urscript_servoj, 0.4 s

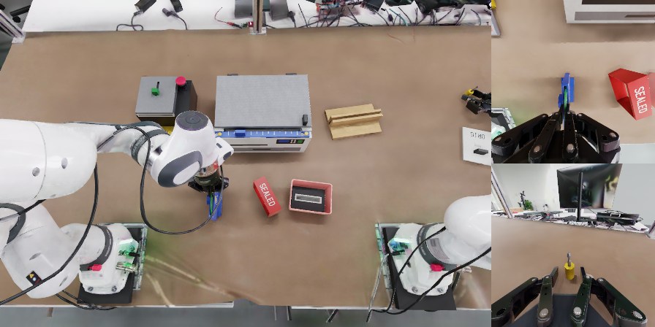R joints -31 48 -18 -105 104 112 -147, 587 -883 22, 84 34 -42, 37 -93 0, 49. L joints -45 -2 -15 -149 -21 138 -43, 161 166 118, -25 2 -97, -3 -100 -1, 4. Camera -14 35 938, 32 2 -95, 0 -100 -2
servoj([-0.5362, 0.8446, -0.3168, -1.8256, 1.8214, 1.9464, -2.5675]) # right
rq_move(107) # right
servoj([-0.7856, -0.0400, -0.2574, -2.6005, -0.3686, 2.4016, -0.7446]) # left
rq_move(244) # left

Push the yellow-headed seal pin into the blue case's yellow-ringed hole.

servoj([-0.5368, 0.8453, -0.3201, -1.8252, 1.8211, 1.9437, -2.5703]) # right
rq_move(105) # right
rq_move(255) # left
